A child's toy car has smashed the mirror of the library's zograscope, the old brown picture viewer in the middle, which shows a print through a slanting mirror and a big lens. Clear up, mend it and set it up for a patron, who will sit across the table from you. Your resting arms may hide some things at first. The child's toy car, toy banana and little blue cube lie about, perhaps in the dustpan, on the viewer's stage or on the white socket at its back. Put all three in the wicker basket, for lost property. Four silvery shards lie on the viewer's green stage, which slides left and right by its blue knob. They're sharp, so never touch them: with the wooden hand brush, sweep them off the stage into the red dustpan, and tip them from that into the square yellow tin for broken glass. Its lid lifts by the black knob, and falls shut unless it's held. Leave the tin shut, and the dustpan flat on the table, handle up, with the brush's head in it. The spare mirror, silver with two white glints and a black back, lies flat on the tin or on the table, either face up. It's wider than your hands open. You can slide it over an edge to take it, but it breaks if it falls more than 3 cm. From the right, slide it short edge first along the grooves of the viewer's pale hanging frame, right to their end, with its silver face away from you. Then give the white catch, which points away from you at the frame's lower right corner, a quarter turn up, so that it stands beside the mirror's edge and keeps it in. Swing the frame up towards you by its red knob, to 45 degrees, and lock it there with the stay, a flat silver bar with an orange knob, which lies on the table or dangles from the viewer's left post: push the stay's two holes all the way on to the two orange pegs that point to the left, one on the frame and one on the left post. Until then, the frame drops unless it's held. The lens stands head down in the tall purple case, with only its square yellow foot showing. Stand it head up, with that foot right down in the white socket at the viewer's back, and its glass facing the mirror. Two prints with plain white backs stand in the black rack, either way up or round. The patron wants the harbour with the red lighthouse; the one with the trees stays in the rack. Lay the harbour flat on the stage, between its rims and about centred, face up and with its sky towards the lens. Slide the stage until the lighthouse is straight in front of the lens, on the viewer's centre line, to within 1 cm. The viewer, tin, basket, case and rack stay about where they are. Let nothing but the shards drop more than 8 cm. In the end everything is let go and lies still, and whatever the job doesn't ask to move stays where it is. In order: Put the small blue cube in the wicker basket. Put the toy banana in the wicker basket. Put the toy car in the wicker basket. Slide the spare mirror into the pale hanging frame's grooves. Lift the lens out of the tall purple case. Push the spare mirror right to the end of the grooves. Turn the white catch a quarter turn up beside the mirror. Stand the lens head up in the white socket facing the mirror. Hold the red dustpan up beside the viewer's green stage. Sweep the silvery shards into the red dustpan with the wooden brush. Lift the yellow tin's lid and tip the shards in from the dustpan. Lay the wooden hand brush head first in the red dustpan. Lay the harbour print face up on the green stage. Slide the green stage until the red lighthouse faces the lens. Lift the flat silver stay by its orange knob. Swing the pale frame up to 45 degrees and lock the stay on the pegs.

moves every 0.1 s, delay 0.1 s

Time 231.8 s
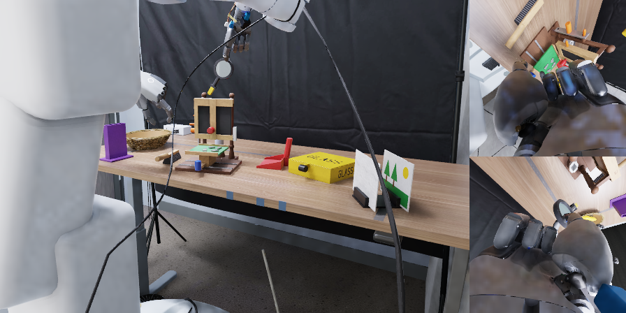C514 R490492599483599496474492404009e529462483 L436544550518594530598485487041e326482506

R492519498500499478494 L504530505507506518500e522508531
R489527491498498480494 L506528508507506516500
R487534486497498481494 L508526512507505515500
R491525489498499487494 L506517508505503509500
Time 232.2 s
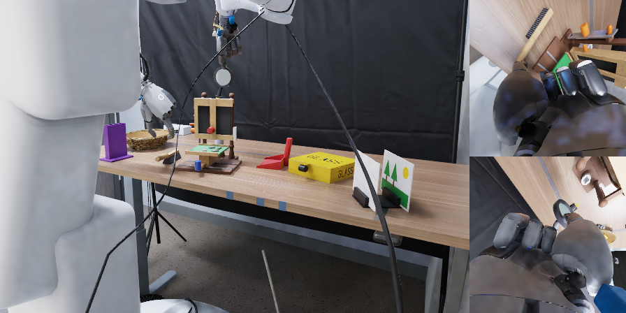C514 R488500598511599495473499404009e526458486 L435557553496592538597512481041e333483517

R490525488497499490494 L506516508503503507500
R493526487497499491494e495495503 L500521511503502508500
R490529486497498491494e495494503 L501523510503502508500
R494523488497498492494 L502518508503502507500
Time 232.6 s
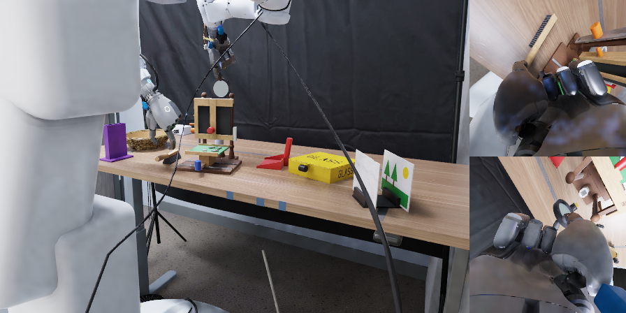C514 R485510593525597492473499404009e523458487 L435566557486589544594526479041e341489523

R496512494499499495494 L502510504501501504500
R497510495498500497494 L502503501e501493506
R497511495497500498494 Le497489505
R497512495497499499494e497493502
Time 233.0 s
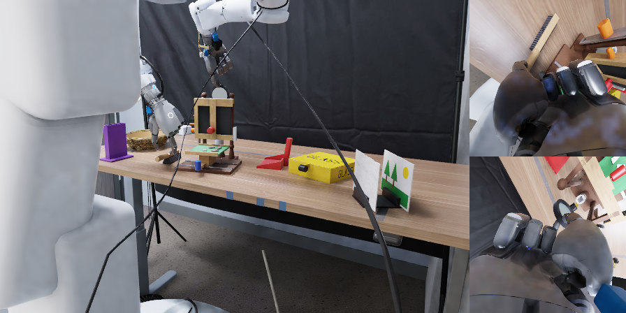C514 R483516590530595490474498403009e522457488 L436569559482587545593530478041e345491525

R498511496497499499494e498491502
R501507497 L501499498
R499506498499500498494
R498508497
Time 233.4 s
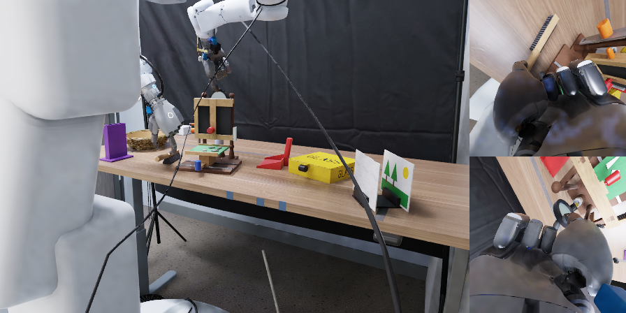C514 R482519589531594487475495403009e521456489 L436569558482587545593530478041e344490526

R498508496498499499494
R500507497e498493501 Le498493502
R499504498e498492502 Le498493502
hold
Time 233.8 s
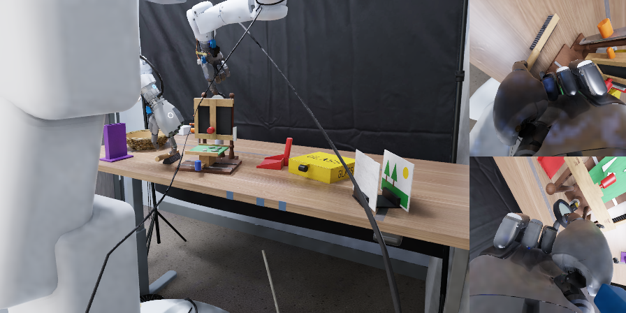C514 R482522587532594485475493403009e520455489 L436569558482587545593531478041e344489526

hold
hold
hold
hold
hold
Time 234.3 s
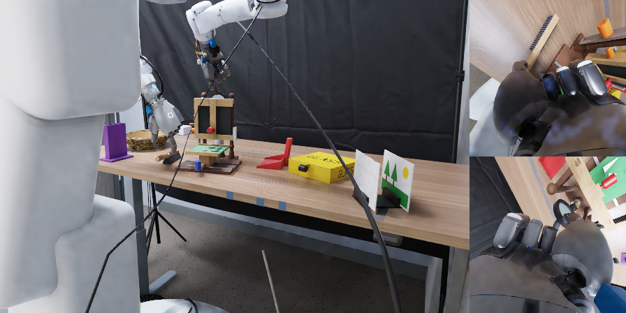C514 R482522587532593485475493403009e520454489 L436569558482587545593531478041e344488526

hold
R502503501501501499494
R504505502503501499494
R502505500
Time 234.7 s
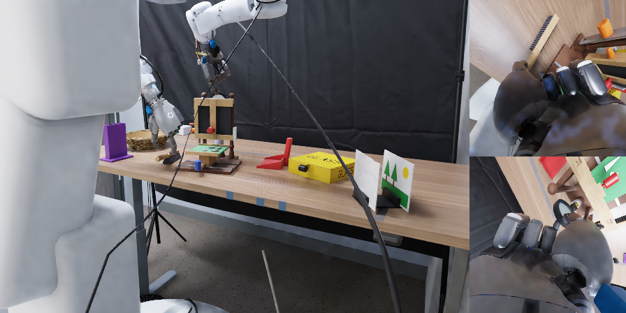C514 R482522588533593486475495403009e520454489 L436569558482587545593531478041e344488527

R501507498
R502507499
R502508499
R502508499e499499501
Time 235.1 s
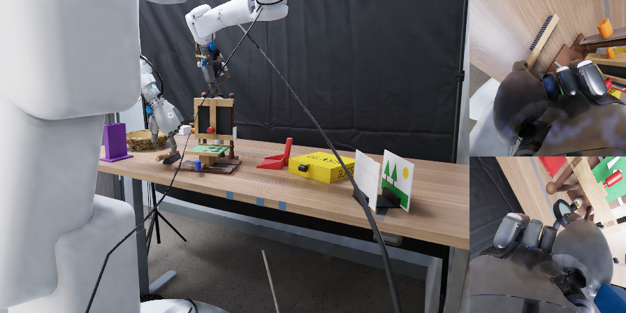C514 R482524588533594488475496403009e520455489 L436569558482587545593531478041e344488527

R502509499e499499501
R501509499
R500509499
R500510498
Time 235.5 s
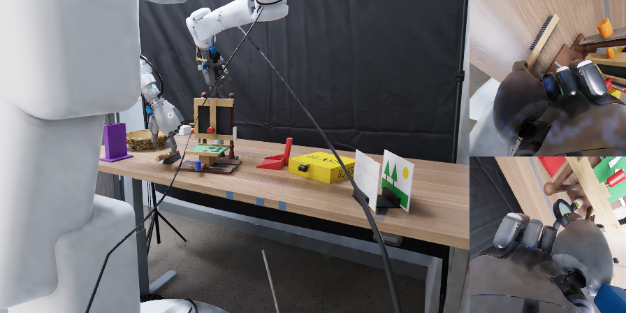C514 R483527588533594488475496403009e520456489 L436569558482587545593531478041e344488527

R500510498
R500510498
R500510498
R500511498
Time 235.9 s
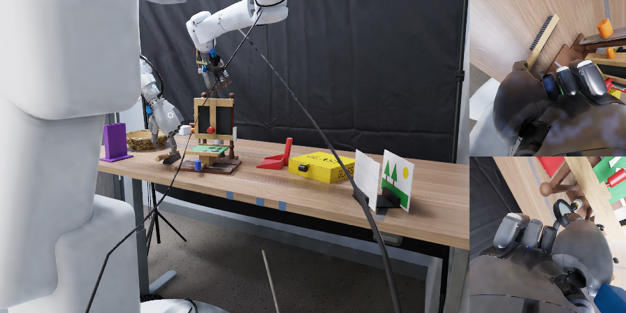C514 R483529588533594488475496403009e520457489 L436569558482587545593531478041e344488527

R500511498
R500509498
R499506498
R499504499
